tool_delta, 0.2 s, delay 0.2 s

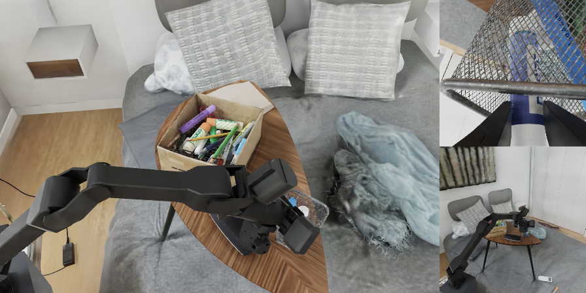R 157 684 440, 69 68 25, -50 20 84, 17. Camera 799, -1 73 68, 100 1 0

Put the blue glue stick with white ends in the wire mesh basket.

R504500505500500500494
